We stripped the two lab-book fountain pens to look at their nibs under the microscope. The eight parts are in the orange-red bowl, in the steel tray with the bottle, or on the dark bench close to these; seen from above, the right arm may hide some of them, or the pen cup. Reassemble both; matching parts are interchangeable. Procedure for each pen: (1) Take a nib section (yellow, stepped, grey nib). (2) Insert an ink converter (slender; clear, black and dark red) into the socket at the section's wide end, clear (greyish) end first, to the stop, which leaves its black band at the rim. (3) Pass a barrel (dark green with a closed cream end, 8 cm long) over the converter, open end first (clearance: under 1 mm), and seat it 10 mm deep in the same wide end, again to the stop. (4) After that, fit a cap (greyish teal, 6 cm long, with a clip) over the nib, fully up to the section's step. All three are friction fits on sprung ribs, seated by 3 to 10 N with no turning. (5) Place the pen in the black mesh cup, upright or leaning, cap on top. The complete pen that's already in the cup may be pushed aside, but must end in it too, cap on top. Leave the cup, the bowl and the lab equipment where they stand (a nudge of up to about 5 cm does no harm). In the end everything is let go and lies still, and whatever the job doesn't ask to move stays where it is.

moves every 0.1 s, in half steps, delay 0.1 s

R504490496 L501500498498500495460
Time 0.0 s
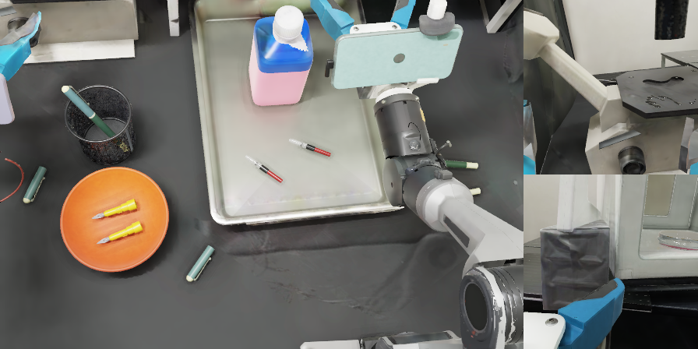C568 R552664388489503599599498511117 L422668370489506599599509510117

R509478491499500497500 L503502495496500489460
R515474487492500489460 L508502488491500473460
R519466485487500482460 L511498483489500463460
R515478487478498473460 L515496479487500455460
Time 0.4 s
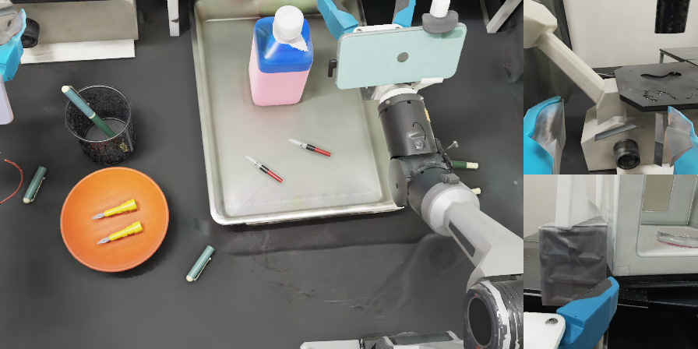C568 R553665387490508599599496511093 L423671369490512599600502510062

R513492488474498467460 L516496477486498453465
R510510485469498464460 L518500473486496453481
R511520479467498463468 L521502470483496454493
R505528471463496466483 L523506467483494454500
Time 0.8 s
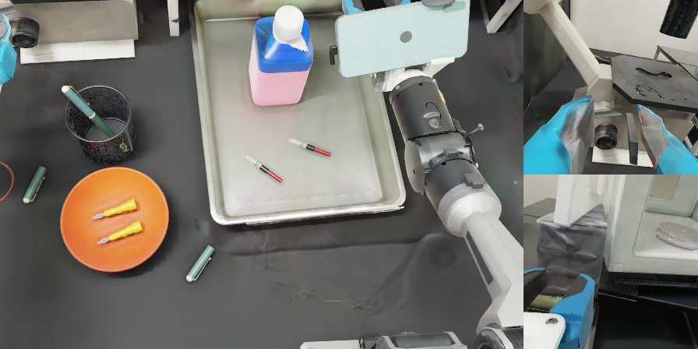C568 R555666385491526596598483514033 L426672365493523597597478512020

R501532467462494468494 L524508465482494451500
R495536460462492472500 L525508463482492451500
R491540455462490474500 L526510462482490451500
R486542448462488474500 L527510460480488454500
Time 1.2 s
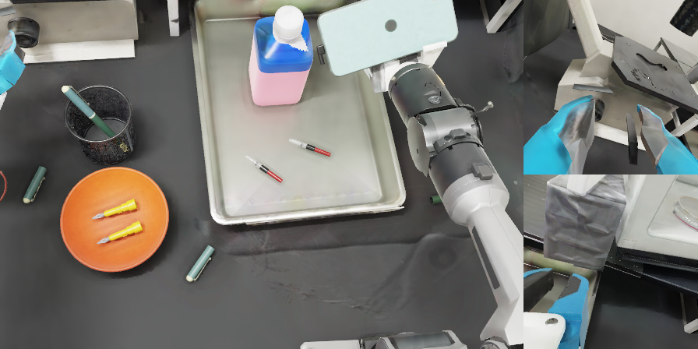C568 R555673379494549587593472522022 L430675359497535593588456520020

R482546446461486476500 L529512461479488456500
R475552443459486479500 L529512459478486455500
R471558441459484479500 L530512457478484455500
R479542456470488485500 L520506470486488470500
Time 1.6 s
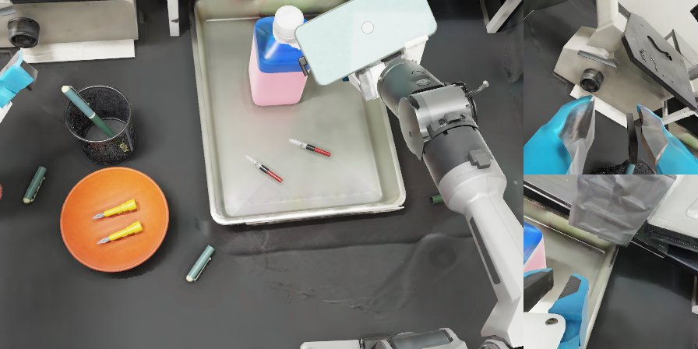C568 R552681370495567574588468536022 L434679352500548588573440532020

R478540455470486488500 L520506470485488472500
R471542450468484488500 L525506468484488470500
R474534458473486491500 L524502474486490475500
R469538451470486492500 L528504471485488472500
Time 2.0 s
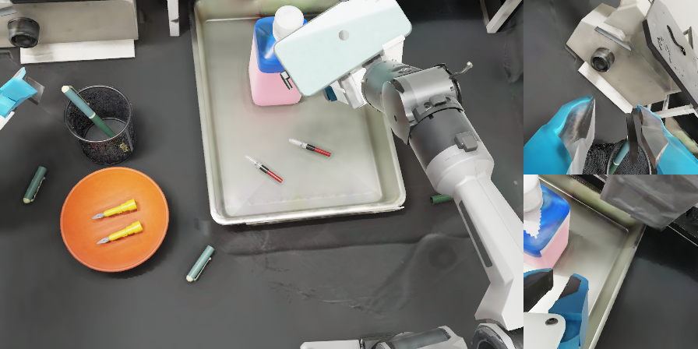C568 R548688363495579561582469548022 L436682347502556583561434544020

R465542445469484491500 L529506468484486470500
R470534452473486491500 L526506470486488475500
R467536445470484492500 L527508469484486474500
R465538440469482491500 L529508468480484472500
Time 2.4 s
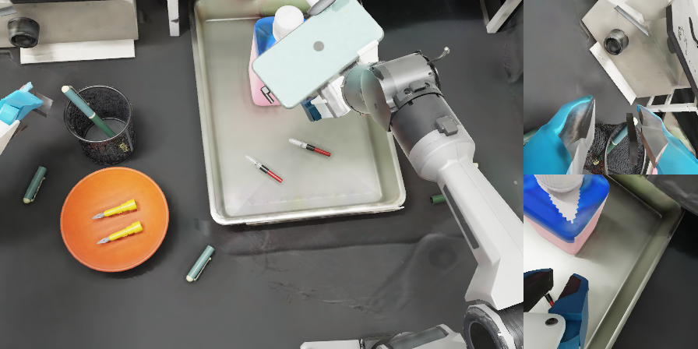C568 R542695355494588547577474558022 L440684342504564577548431554019

R470532447472484493500 L526504470483486476500
R467532441470482492500 L527506469483486476500
R465534436468480493500 L528510467481484475500
R470528443472482493500 L526508470482484478500
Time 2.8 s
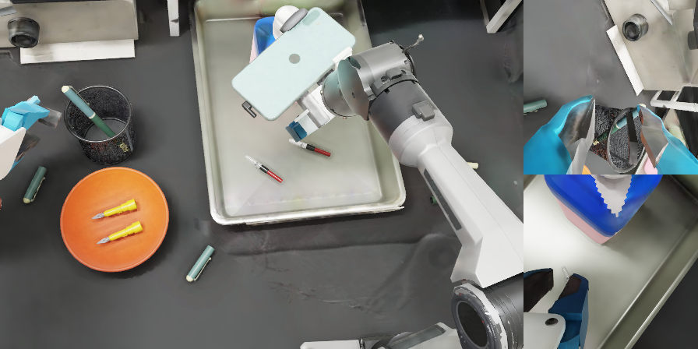C568 R537700347494595532571481568022 L443687337507571570535432565019

R468530435470482492500 L529508468480482477500
R466530429468480493500 L530512466477480475500
R472524439474484494500 L526510470481484479500
R478518449478486496500 L528518467477480479500
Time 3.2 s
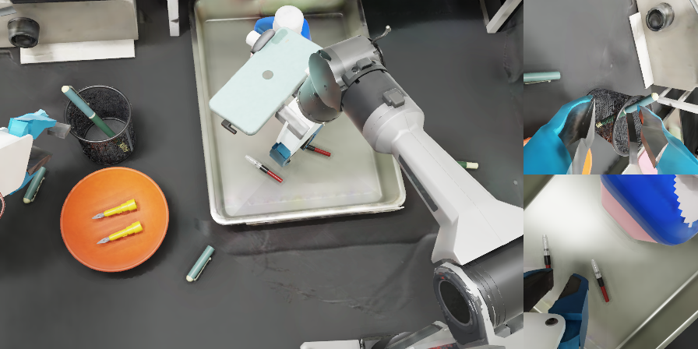C568 R532705337495599516563490577022 L447689332509577563520437575019

R484512456480488495500 L531522464471478477500
R490506470486492497500 L537526458465472476500
R496502480492494498500 L536528455462472477500
R499498488 L537528453462470477500
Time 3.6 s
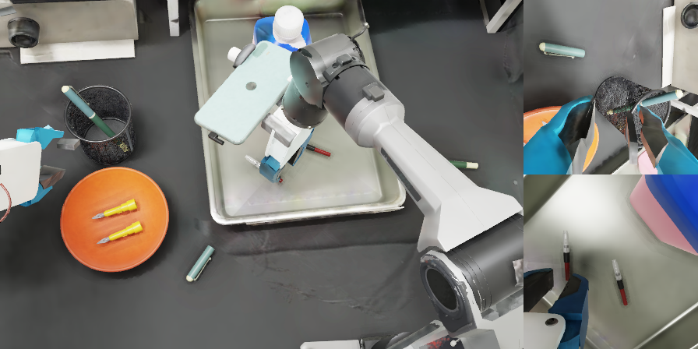C568 R529707332496600508559496581022 L451692326511585552503447585019

R502498492 L534528454463468479500
R502498492 L535528457462468481500
R502498492 L535526462465470485500
R501498494 L527520469471478490500
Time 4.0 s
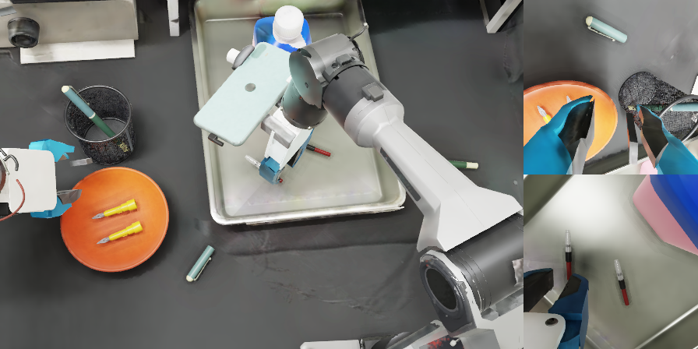C568 R529707332496600508558496581022 L456697320512592537483465592019

R500498496 L524516474477482493500
L521514477480484495500
L517514479482484496500
L516512481484486496500
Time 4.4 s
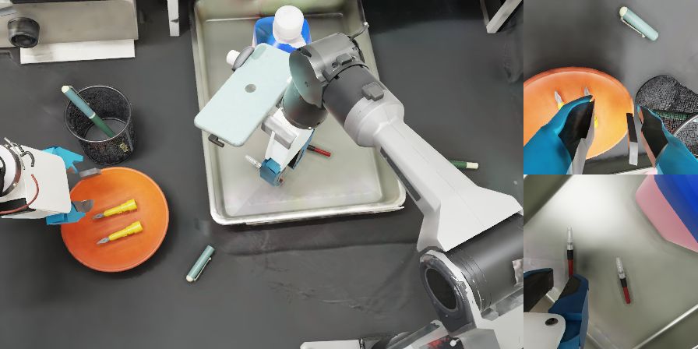C568 R529707331496600507558497581022 L459700316513596527472478594019

L513510484486488497500
L513508484486490497500
L513510484485490499500
L512508486487492498500
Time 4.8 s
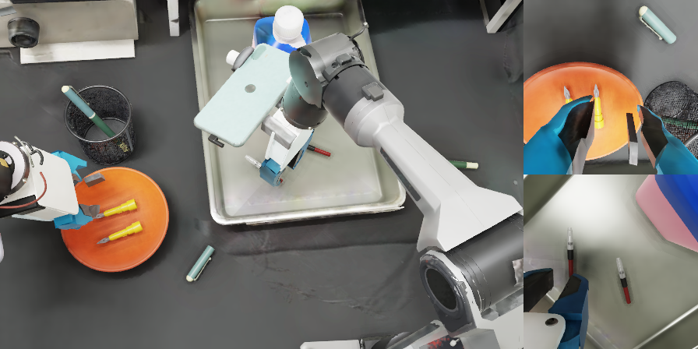C568 R529707331496600507558497582022 L461701315512597521466485593019

L508504488491494500500
L504502491
L506500492
L505500494
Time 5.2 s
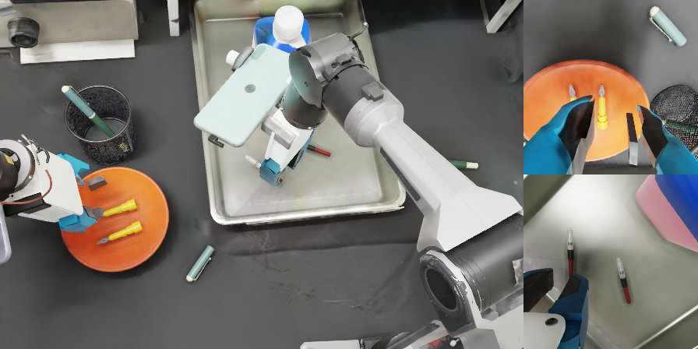C568 R529707331496600507558497582022 L461702314512598518463488592019

L504500493
L503500495
hold
hold
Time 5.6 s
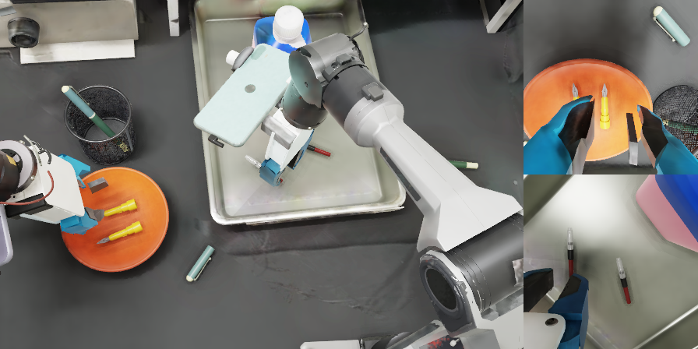C568 R529707331496600507558497582022 L462702313512598517463489592019

hold
hold
L505512503496500500500
L510526503492502503500
L513538504487502503500
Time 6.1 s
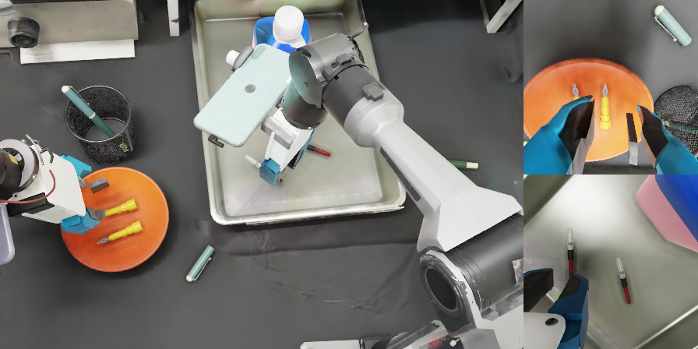C568 R529707331496600507558497582022 L462703313512598515463490592019

L515544505487502504500
R498512504496500498500 L511534505490500502500
R496524504493500496500 L505522503
R493540505489500495500 L502512505497500501500
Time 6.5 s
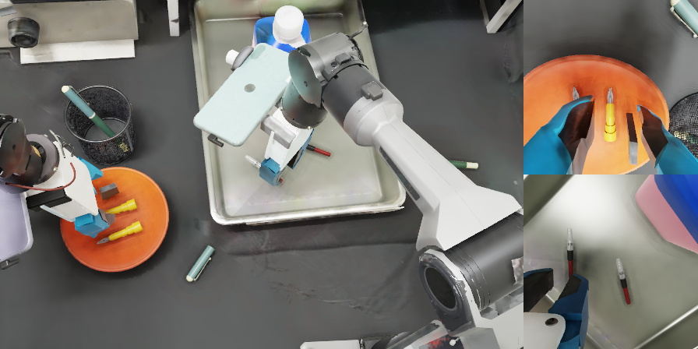C568 R528708331496600506558497582022 L464710313510599507464497593019

R491550504487500494500 L501510507
R493544501491500496500 L502512505
R496536500 L500512504500500500500
R496526503 L500514504
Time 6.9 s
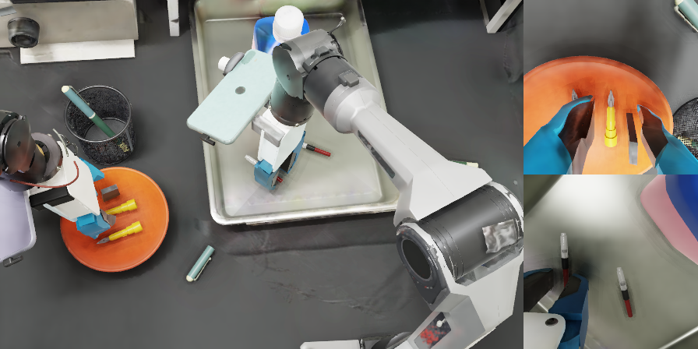C568 R528714331500600500557500582022 L464711313509599506464498593019

R499522502 L501516503497500501500
R500518500 L501516503
R501514498 L499514502
R501512498 L498510504
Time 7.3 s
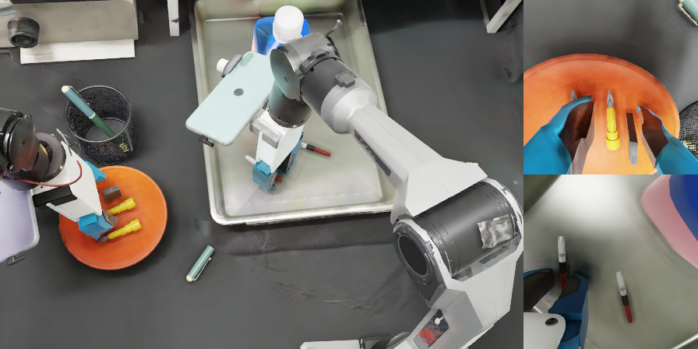C568 R527716332499600500557500582022 L465713313509599504464499593019

R501512498 L498508504
R502512496 L498508504
R501512498 L498508504
R501510498498500499479 L498508504500500500481
R501510498498500499479 L498508504500500500481
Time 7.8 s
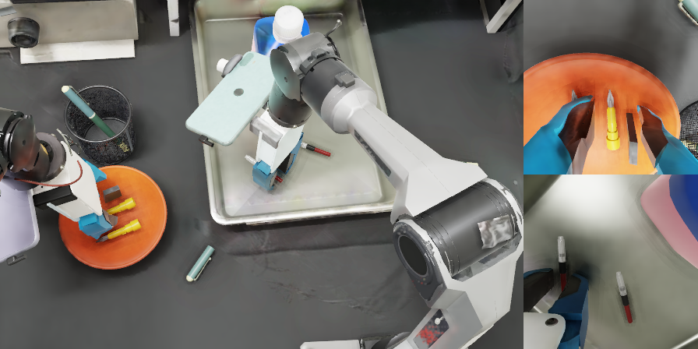C568 R527716332499600501557500582015 L465713313509599505464499593013

R503508495496500498492 L497506501500500500493
R504506493 L498504499500500500495
R503506495 L498504499500500500495
R503506495 L498504499500500500495
R503506495
R503506495
R502494496500500500498 L500492500
R502484496 L500482500503500499495
R502450496509502504498 L500454500513502497495
R499416497517502511498 L502424501523502494495
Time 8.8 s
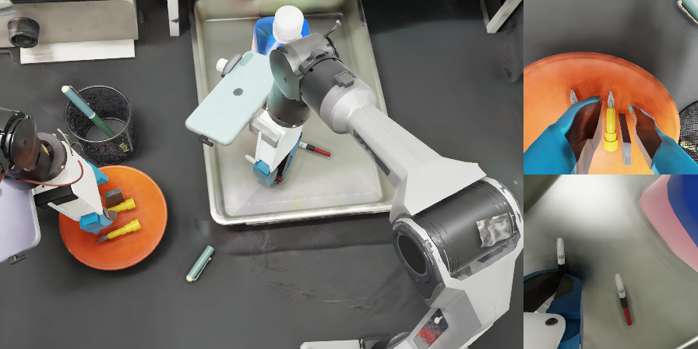C568 R527716332499600501557500582003 L465713314509599505464498593006

R485400481521504520498 L508414506530512495495
R468394471523506529498 L517420511530520493495
R453420452516510535498 L522442513527528496495
R442442442510512538498 L528458512523534498495
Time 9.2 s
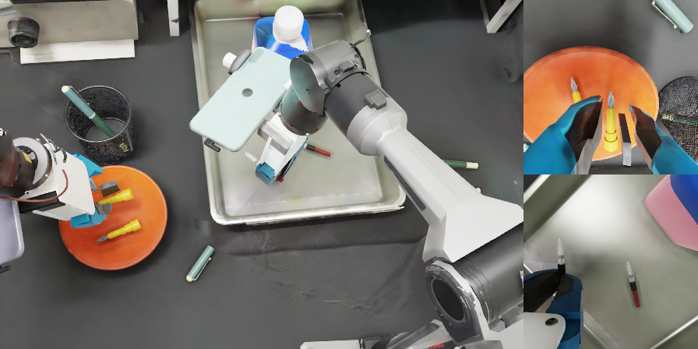C568 R525705327490599508559499581003 L465703315512598518469487594006

R444458452507512535498 L529468510519530498495
R444460452506514537498 L531468509519532498495
R442456451507518539498 L533466510521534499495
R449458459507516535498 L530466508518530500495
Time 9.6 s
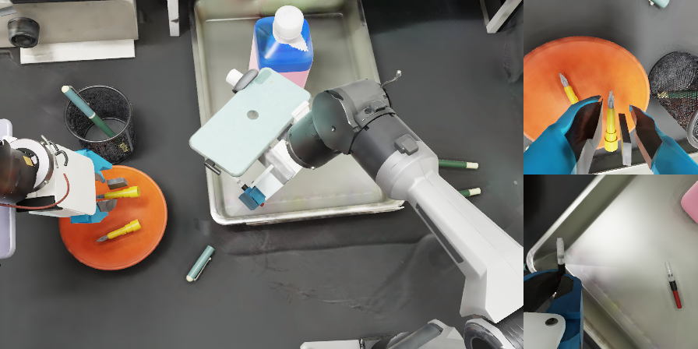C568 R517702317474596509564510577003 L468701317515596524486478596006

R448456456505518538498 L530464511520532501495
R448456452504520542498 L533462510522536500495
R459460466504516531498 L527466509518528500495
R461458467504518533498 L530464508520530501495
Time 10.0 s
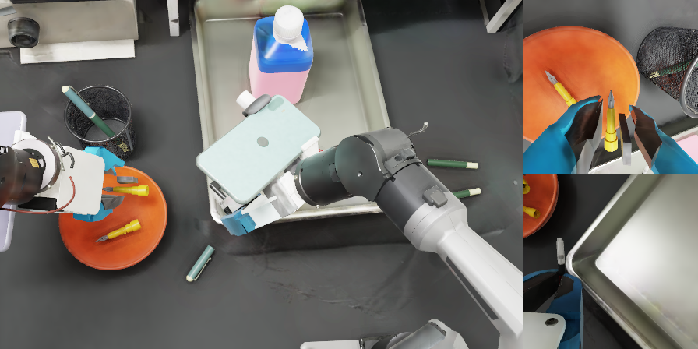C568 R510699307458590511568523570003 L471699318518594530504469595006

R460456464504522538498 L531462509521534502495
R462456465502526541498 L535458511526540502495
R463456471500526540498 L536456513530542504495
R471456490502522532498 L538456512530542504495
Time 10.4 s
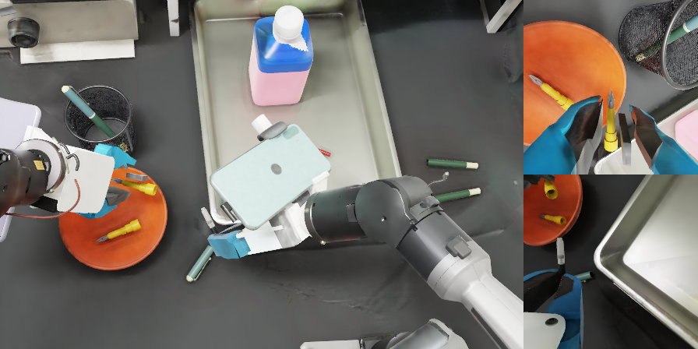C568 R506697299445583514570536562003 L474696320521591535522460589006

R477456506504516522498 L537454512530542504495
R484462514506510514498 L537452512530542506495
R488466514508506511498 L537452512530542506495
R492470512507504508498 L536450509530540506495
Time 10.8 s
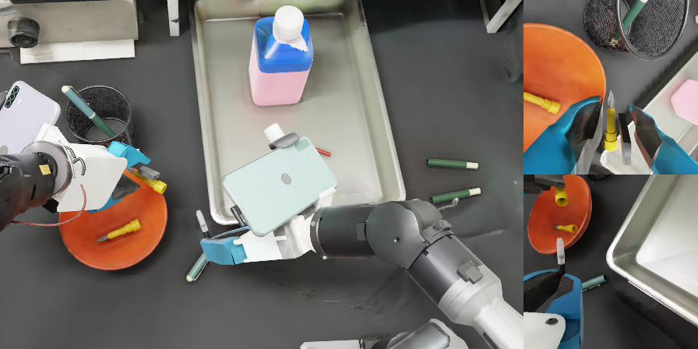C568 R503695298440578517571543556003 L478693322526587542543450575006

R493472510507502508498 L533450510532540507495
R495472511508502506498 L534450508532540507495
R493472510508502506498 L536448509531540509495
R496478509506502505498 L535446511533538510495
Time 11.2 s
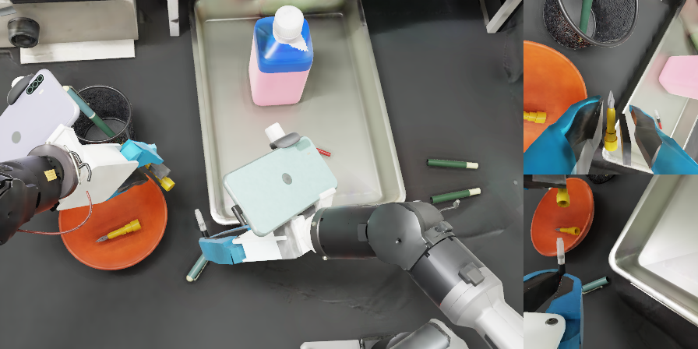C568 R502694298438577518571544555003 L482689324531582548561444556006

R496484509505502503498 L533446510533538510495
R496488507 L531444509536536509495
R497492505 L531444509535536511495
R500496504 L532442507533534510495
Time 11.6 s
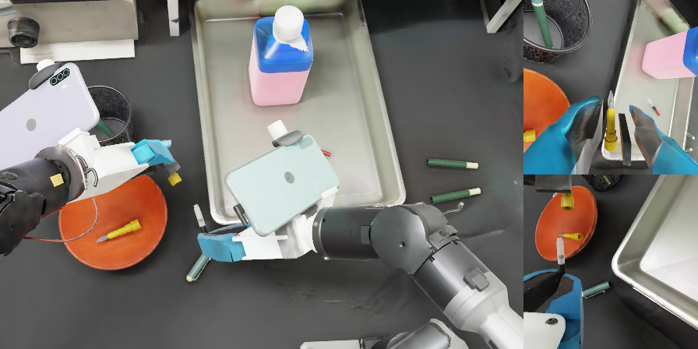C568 R502692299437575520570544556003 L486684326536576554575442532006

L529444505531532509495
L523450503526524506495
L524458496522520504495
L524464492519516503495
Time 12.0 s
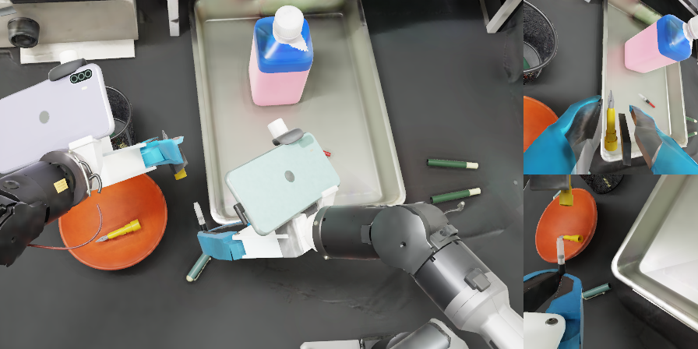C568 R502692299437575520571544556003 L489680327540571558582444512006

L521468490517514502495
L517474488513510500495
L513476487512506499495
L511478487508504497495
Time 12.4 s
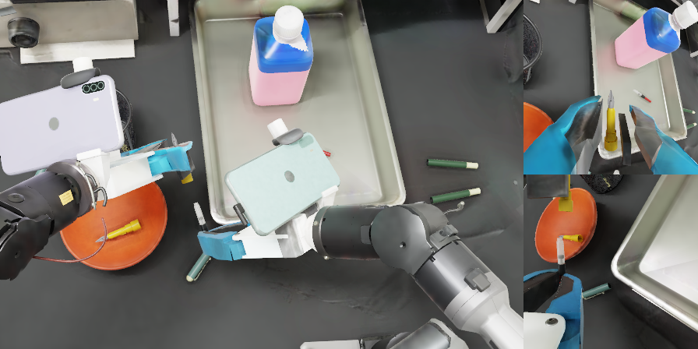C568 R502692299437575520571543556003 L492679325543569559583445503006

L508476493506502496495
L505474498506500496495
L507472499504500496495
L507472499
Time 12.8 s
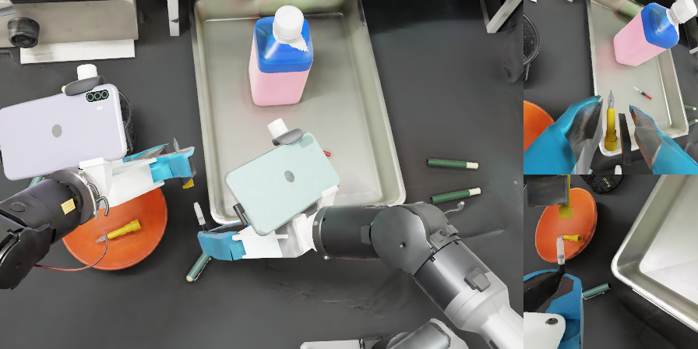C568 R502692299437575520571543556003 L492680324543568559584446501006

L507472499
L504476500
L504482502
L502490501
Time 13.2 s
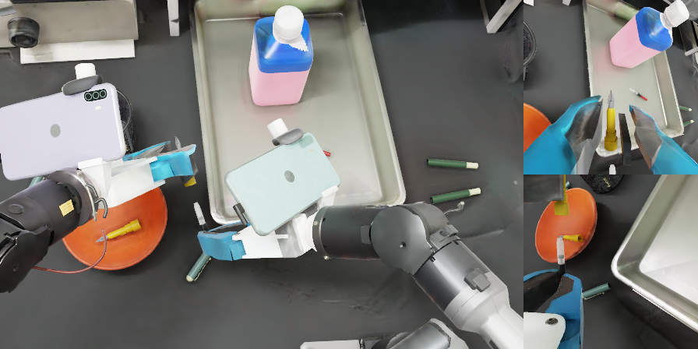C568 R502692299437575520571543556003 L493678324544567560583445500006

hold
hold
L500504496
hold
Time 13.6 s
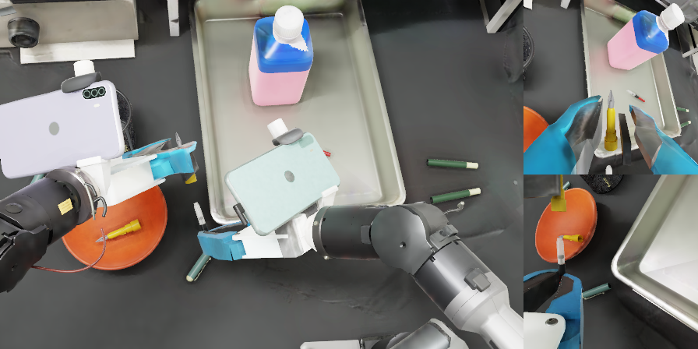C568 R502692299437575520571543556003 L493676324544566561583444500006

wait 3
L499504497
L497506496
L496508496
L496510494
L500512491
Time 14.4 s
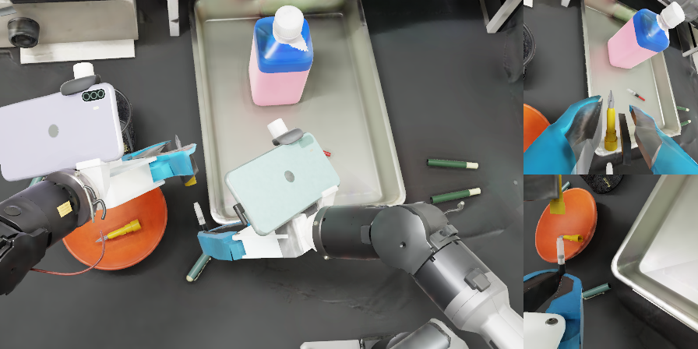C568 R502692299437575520571543556003 L493677324544566560583444500006

L504512488
L505510489
L505508489
L506506492
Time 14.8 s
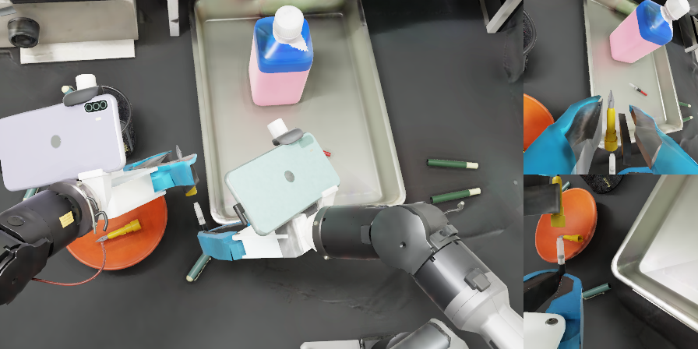C568 R502692299437575520571543556003 L493679321544567559583444501006

L506506492
L506504496
L504502500
L503498504
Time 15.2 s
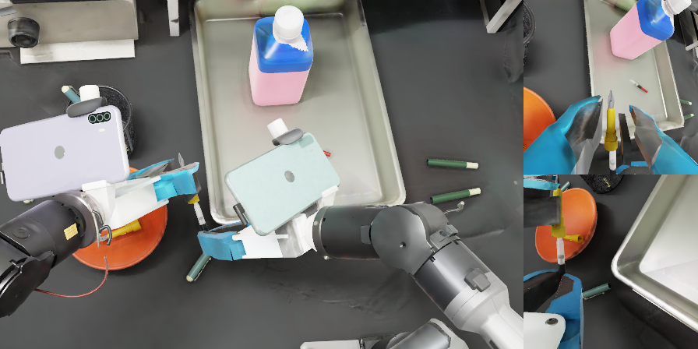C568 R502692299437575520571543556003 L494680319544567560583445501006

L502498505
L502498505
L502498505
L501498503
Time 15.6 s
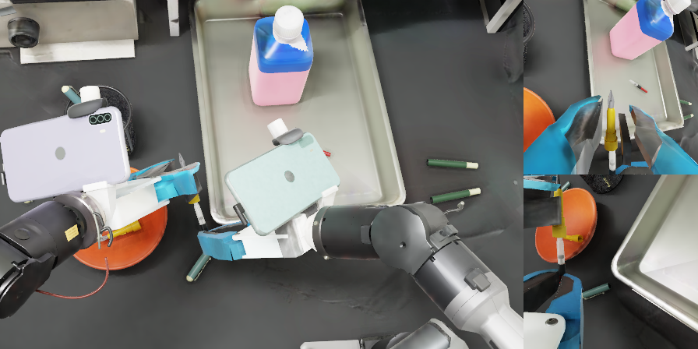C568 R502692299437575520571543556003 L494680319544567560583444501006

hold
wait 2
L501500498
L502500496
L504502491
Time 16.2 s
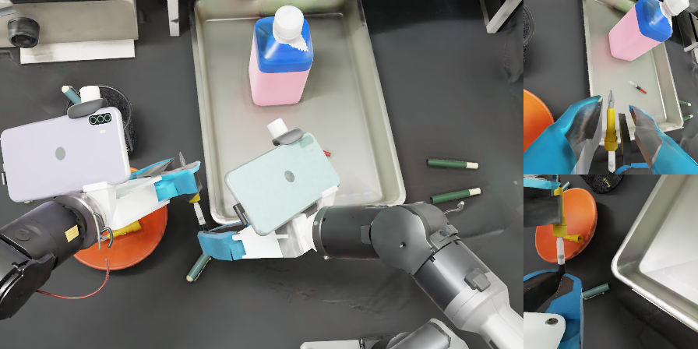C568 R502692299437575520571543556003 L495680319544566560583444500006

L504506487
L505510485
L505510485
L507510486
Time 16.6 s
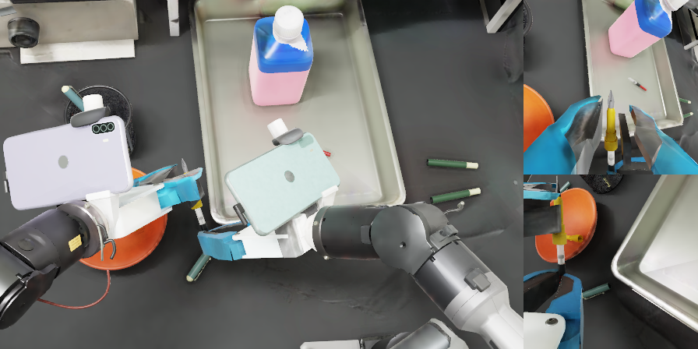C568 R502692299437575520571543556003 L495681317544566560583444500006

L507510486
L509512482
L508514479
L510514476
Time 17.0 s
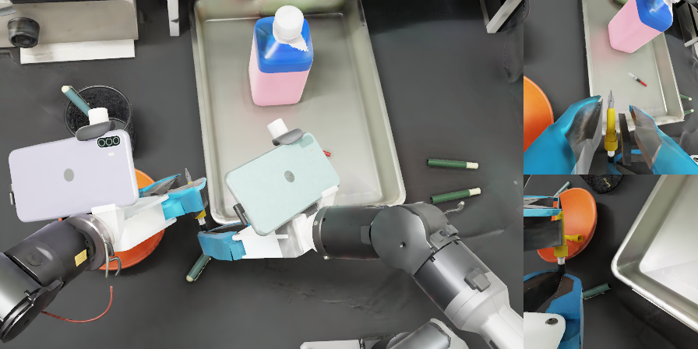C568 R502692299438575520571543556003 L497683314544566561583444500006

L512520472
L513524469
R499498506 L514526467
R499498506 L512518477
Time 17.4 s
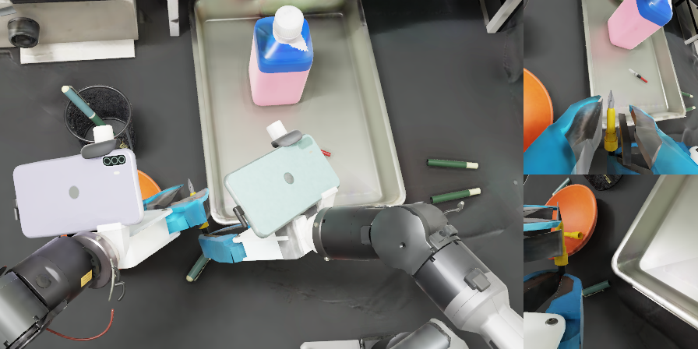C568 R502692298438576519570543556003 L498684311544565562584445499006

R496494507 L509514482
R497494510 L510512485494502499495
R497494510 L510512485494502499495
R497494510 L510512485494502499495
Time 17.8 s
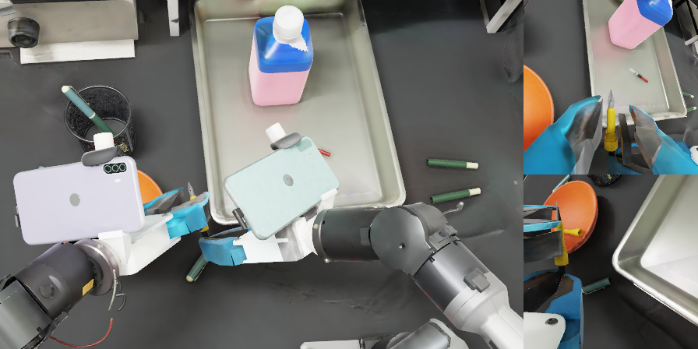C568 R502693297438576518570543557003 L498685311543565563584445499006

R497494510 L506508492494502499495
R497494510 L503504499494502499495
R497494510 L501498507
R497494510 L498494513
R499496506 L500496509
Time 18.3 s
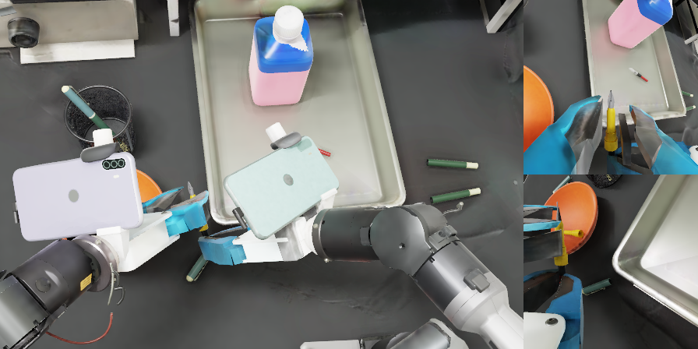C568 R502693298438576519570544556003 L498684311544565562583445499006

hold
hold
hold
hold
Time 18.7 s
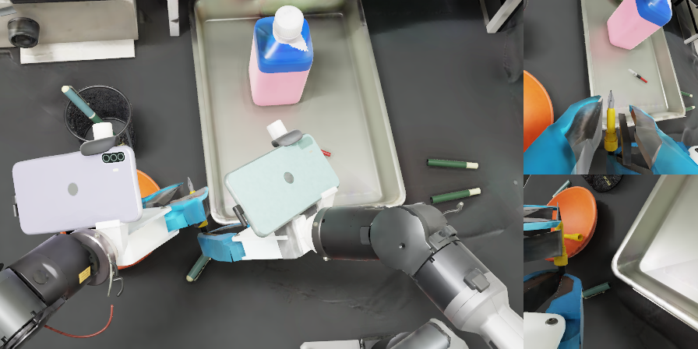C568 R502692299437575520570543556003 L497684312544566561584445499006

hold
hold
hold
hold
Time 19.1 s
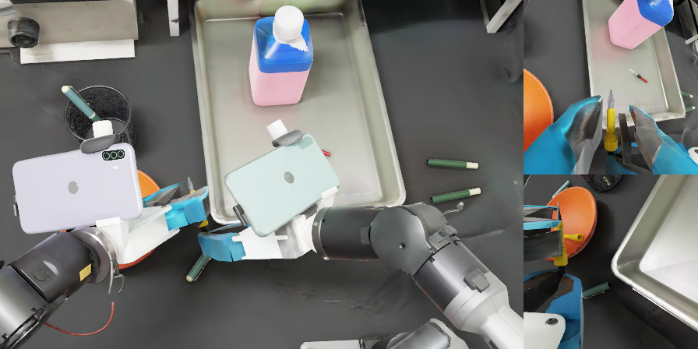C568 R502692299438575520571543556003 L497684312544566561583445500006

hold
R499500497500498500522
R501500498500498500522
R509492496500498500515
R522496482497496496500 L490498506
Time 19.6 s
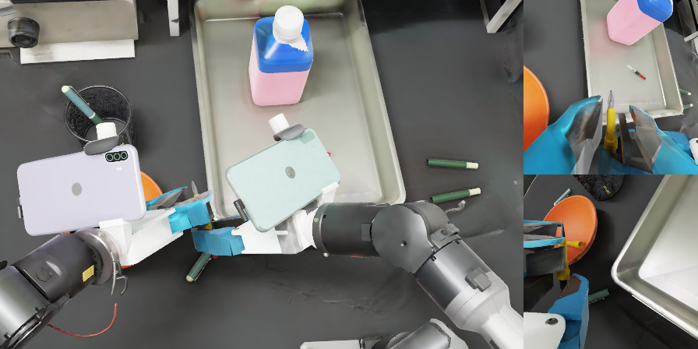C568 R501690301437574523571543556023 L499684311545567559583444500006

R547498486499492488500 L489498508
R568502494503488481500 L489498508
R582518505507484472500 L493498505
R586532512509482469500 L493498505
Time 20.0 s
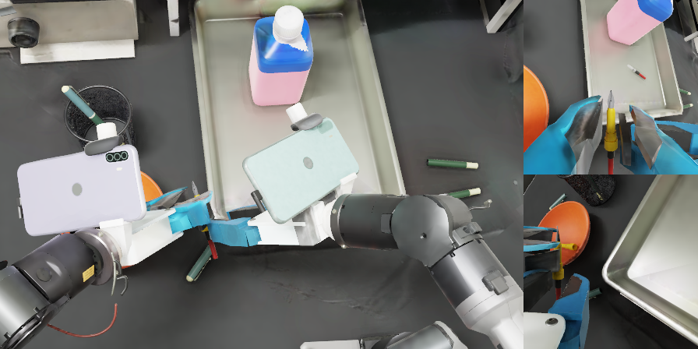C568 R508687304439575525572539557024 L499684311545567559583444500006

R581538512507482468500 L494498504
R581542512505480467500 L496498503
R584544511504480466500
R586546512502480465500
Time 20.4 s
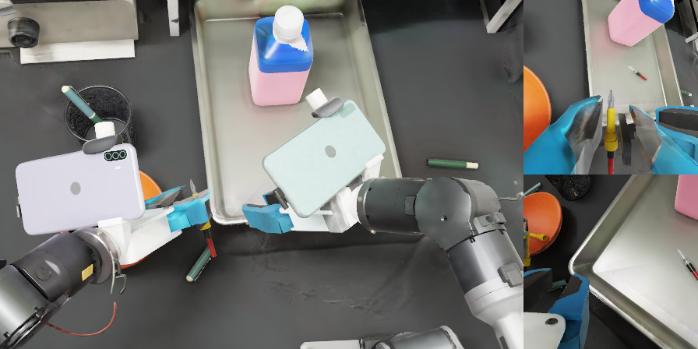C568 R520688311449581530573523564024 L498685311544567560583444501006

R588544508499478466500
R589540506496478467500
R589538506496478469500
R589538504494476468500
